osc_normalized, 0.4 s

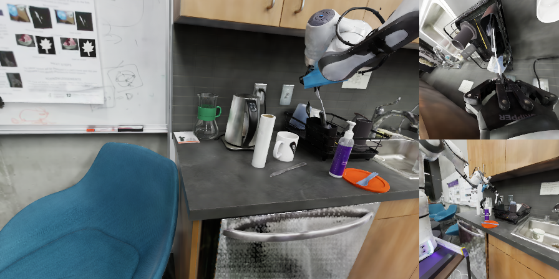R 624 -324 296, 27 -69 -67, 74 60 -31, 8. Camera 105 572 410, 75 -54 -38, -55 -83 8

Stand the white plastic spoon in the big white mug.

[0.121, 0.316, -0.017, 0.292, -0.212, 0.164, 1.00]
